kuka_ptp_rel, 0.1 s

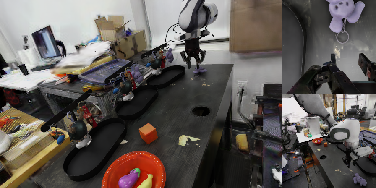R joints -41 34 7 -111 -7 146 -113, 515 -358 73, 2 -2 -100, -99 14 -2, 45. Camera 243 539 449, 54 -70 -46, -84 -50 -22

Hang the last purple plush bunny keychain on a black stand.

PTP_REL {A1 -0.40, A2 0.31, A3 0.16, A4 0.32, A5 -0.16, A6 -0.29, A7 -1.32}
GRIP(45.4)
